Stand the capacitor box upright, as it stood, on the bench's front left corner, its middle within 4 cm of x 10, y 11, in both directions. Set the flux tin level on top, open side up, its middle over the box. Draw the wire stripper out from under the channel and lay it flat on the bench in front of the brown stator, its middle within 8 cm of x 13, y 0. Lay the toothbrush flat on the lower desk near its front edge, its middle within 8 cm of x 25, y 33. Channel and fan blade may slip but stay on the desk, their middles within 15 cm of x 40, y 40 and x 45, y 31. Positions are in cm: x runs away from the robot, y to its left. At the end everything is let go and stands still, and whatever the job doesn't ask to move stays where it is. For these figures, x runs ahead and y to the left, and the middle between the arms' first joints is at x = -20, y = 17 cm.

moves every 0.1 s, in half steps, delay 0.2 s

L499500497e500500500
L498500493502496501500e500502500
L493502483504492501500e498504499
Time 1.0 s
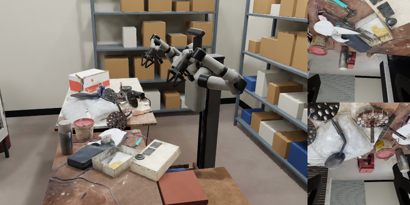C520 R481615764449583477534495406089e547613832 L523615647445582481534501406089e617613637

L491502471506488502500e496506499
L488500464509486503500e496508499
L486502457511482504500e494510498
L484506450514478503500e492512497
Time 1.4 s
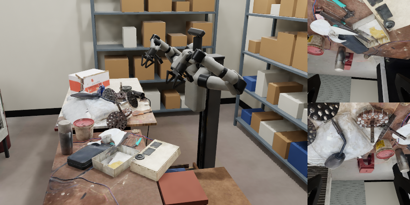C520 R481615764449583477534495406089e547613832 L522616643447583481539505408089e616614637

L482508445516476504500e491514497
L480510438518474504500e489516496
L480516438518472504500e487518495
L478522437520472503500e485520495
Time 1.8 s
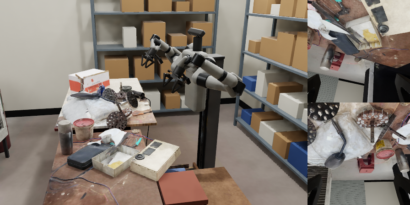C520 R481615764449583477534495406089e547613832 L518619633449584483553515416089e615616636

L477528439521472501500e481520493
L475532440523470502500e479522494
L472538443523472502500e477522494
L470546449523472500500e472524494
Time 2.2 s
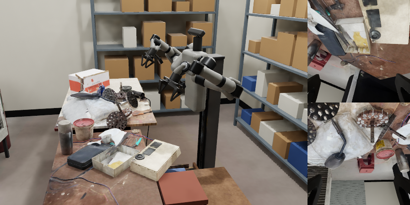C520 R481615764449583477534495406089e547613832 L514626621453587486569526432089e612620635

L466552458524474498500e468524495
L463554467523476495500e466522494
L459560477522478493500e462520495
L455562488520480492500e459520496
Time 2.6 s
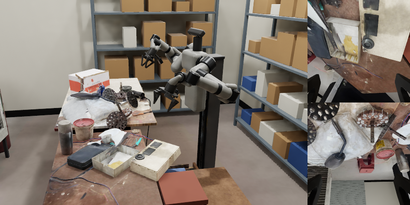C520 R481615764449583477534495406089e547613832 L508639612459591493581533452089e606625634

L451564499520482492500e456520497
L449564511518486492500e456518499
L447562523516490491500e454514498
L445560535512492490500e451512499
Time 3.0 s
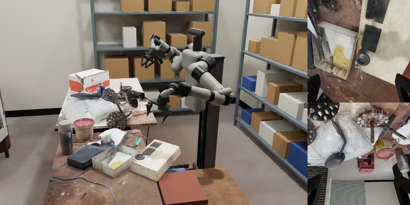C520 R481615764449583477534495406089e547613832 L500655611467594503590532469089e598628633

L444556544510494489500e449510501
L445552552509496488500e449506501
L448546556504498489500e450504503
L450540561502502490500e450502503
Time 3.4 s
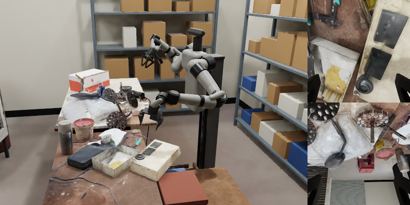C520 R481615764449583477534495406089e547613832 L491671619478597510594524476089e589631633

L455536565499504491500e452498504
L461532562497506490500e454496505
L463528561495506492500e456494505
L467522556492506493500e457494506
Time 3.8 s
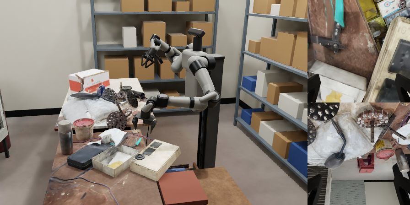C520 R481615764449583477534495406089e547613832 L483682632489599512596514475089e580631633

L471518556491508495500e461492507
L476514549491508495500e464492506
L480512544491508497500e468492506
L483508536492506497500e473492505
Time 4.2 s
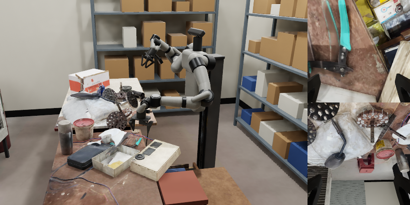C520 R481615764449583477534495406089e547613832 L480688643496600507595506470089e573630634

L485504529494506498500e477492505
L486502521494504500500e482494504
L488500517493504502500e486494503
L490498511e490496503
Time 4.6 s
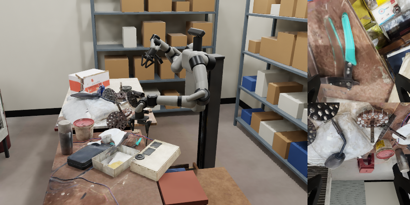C520 R481615764449583477534495406089e547613832 L478692651501600502594500465089e568629636

L492494504e496498501
L492494497
L494494500
L494494500
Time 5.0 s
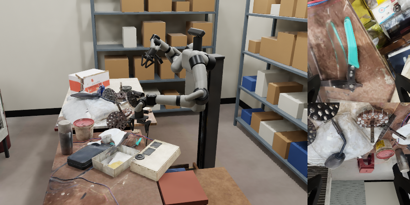C520 R481615764449583477534495406089e547613832 L477693653501600500593499464089e566628636

L494494500
L494496500
L496496501
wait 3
R498504495501498498500e496496501
R490518481499496491500e481488500
R478540460500492483500e458476498
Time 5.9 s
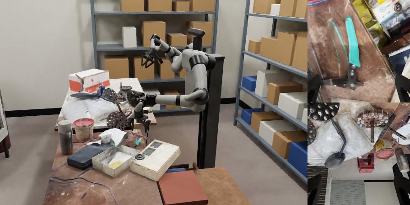C520 R481615763449583477534495406089e546613832 L477692653500600500593499464089e566628636

R472564443501490475500e440464495
R469580432503490469500e425454490
R473598428506490466500e413448481
R478620432512490468500e408444471
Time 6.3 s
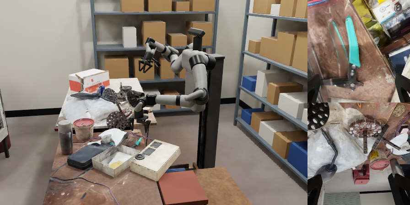C520 R477626755463589475537490408089e538608831 L477692653500600500593499464089e566628636

R483628441516490472500e410442461
R492636459520490475500e411446451
R497642480521492478500e419450447
R506638502522494480500e430456445
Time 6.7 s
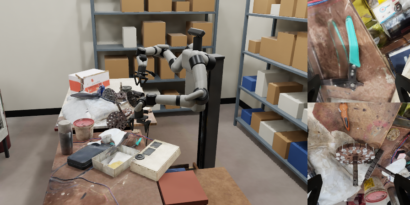C520 R473650743485597481540488409089e521598825 L477692653500600500593499464089e566628636

R501614515521494488500e441460447
R498590523519494494500e452468451
R500566523515494495500e466476460
R498538516509496499500e479484475
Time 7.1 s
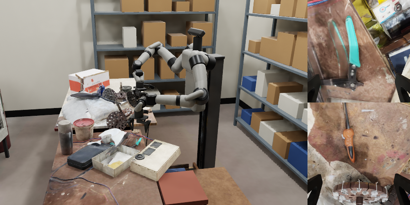C520 R474677745499600495542496409089e508590816 L477692653500600500593499464089e566628636

R494514506e491492488
R494500498
R497498497
R496498499
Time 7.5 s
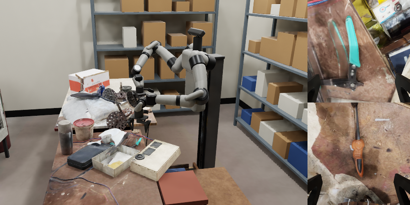C520 R474684748500600501543501410089e504587811 L477692653500600500593499464089e566628636

hold
R497498497
hold
hold
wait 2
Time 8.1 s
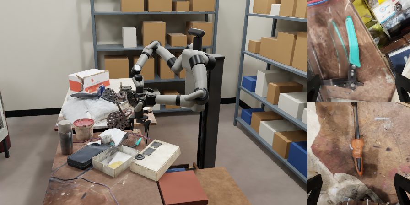C520 R474684748500600501544501410089e504587811 L477692653500600500593499464089e566628636

R500514500500500500491 L498516499501500498490
R499530502500500500491 L497532501501498498490
R504546501501500498481e482496474 L496548499500496500481
R506554502501500498487e476492466 L497554503500498500487e487498506
R503550503503498499480 L504562506501498498480e485498507
R501540498501500498487 L501548503501498498488
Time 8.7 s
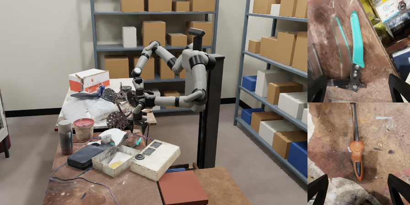C520 R474690748500600500543500410069e502588808 L475697652499600500594501466069e564630638

R504536501501502498493e481494470 L489524494499496502493
R506530502501500498492e481484465 L494524498500498500491
R503522503502498501492 L496524499500498500491
R499514497500498500495 L499522497500498500495
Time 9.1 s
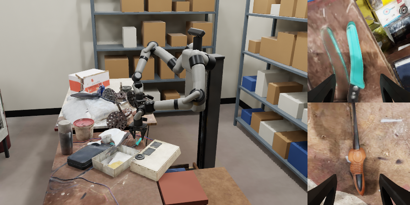C520 R474698748500600500543500409051e498587803 L475706654501600500594499466051e562630639

R502514501e488488474 L502518501e493496502
R504516501e487486472 L504518499e494494500
R503514503 L504516499
R501508498 L501510496
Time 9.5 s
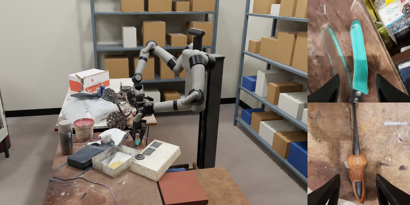C520 R474701748500600500544500410044e496586799 L475710653500600500594500467043e561631640

R503510499 L498508499
R500510500e494496487 L500510500
R502510501e495496485 L501510498
R503508503 L503508499
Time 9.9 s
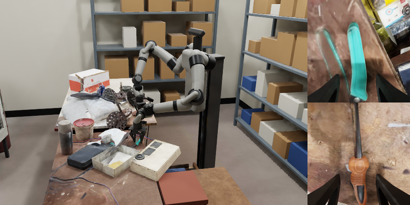C520 R474702748500600501544500410044e495585796 L475712653500600500595500468043e560631641

R501504503500500500460 L503506499498500499460
R501504503500502500460 L503506499498500499460
R501504503500502500470 L502504501500500500470
R501504503500502500480 L504506501500500500481
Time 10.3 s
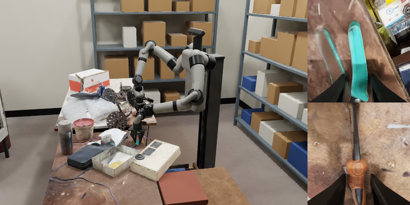C520 R474703747500600500544500410026e494585795 L474712653500600500595500468025e560631641

R501504503500502500480 L503504499500500500481
R501502503500500500480 L503504499500500500481
L503502499
L503502499
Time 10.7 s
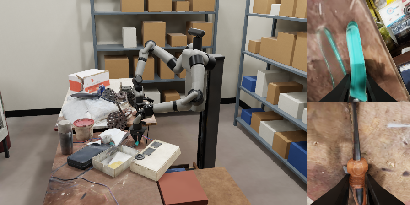C520 R474703747500600500544500410021e495584795 L474712653500600500595500468019e560631641

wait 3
R501482503 L507494505
R501462503 L514488509
R502454482500504500490 L526488516499498497490
R499454461500508500490 L532486522501496498490
R506472447500508500490 L543490528501494498490
R508488443502508501490 L551494529501494498490
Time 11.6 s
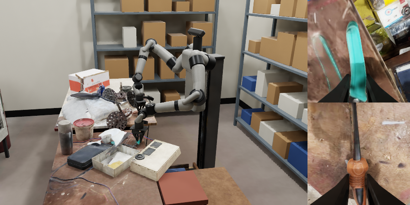C520 R474698746500600500541500409021e495581795 L477711655499600499595501468019e563631639

R511496440503508499490 L555498530501494496490
R512500443501510498490 L553498530501494496490
R508500443501512498490e490518475 L553498530499494497490
R508500443501510498490 L552498532499496497490
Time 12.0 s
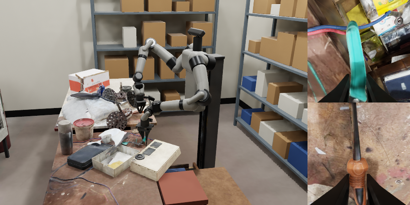C520 R475695735499600500534500406021e494580790 L486710661499600500596501472019e571630637

R510500442501510498490 L550498531499496497490
R512500443501510498490 L550498527500494500490e525484490
R510504442501510498490 L549496528500494500490e523484489
R509510446501510498490 L547494528500494500490
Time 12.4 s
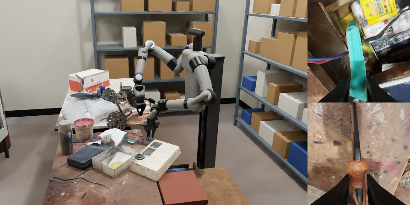C520 R476695724500600500526500403021e492583784 L497710668500600500597500476019e577629635

R510524467 L538478524
R509536486e495536490 L536466524500496500490
R508530496e496530499 L523444506497506501490
R508520496 L517430495498518499490
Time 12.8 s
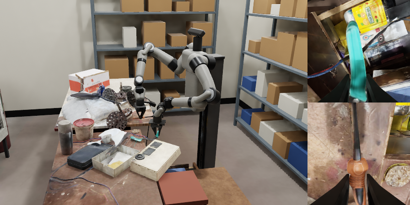C520 R476698716500600500521500402021e490586778 L506708674500600500598500480019e581626633

R504506495 L506448489498516499490
R498502493 L501454485498522499490e492436480
R500504494 L504452482498532499490e493424478
R502506494 L496448475497538503490
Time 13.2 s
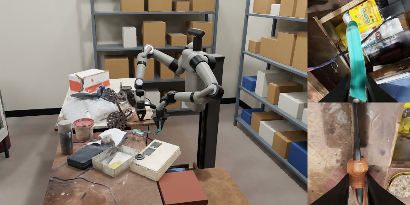C520 R477702716501600501520501402021e490590778 L510699675500600500596500472019e584619630

R502504494 L492456476497536503490
R502500494500498500524 L493468491499536502490
R502498494500500500524 L491476495499534502490
R502496494500498500521 L491484495499524502490e486470497
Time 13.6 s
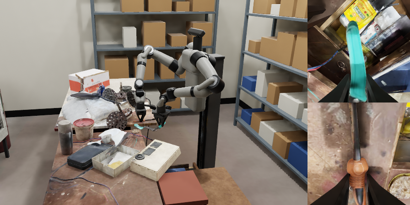C520 R477703716500600501520501402022e490591778 L511692673501600500585499447019e583607627

R500500500500500500500 L500500500500500500490
R500500500 L500500500500500500490
L499498504
L497496503
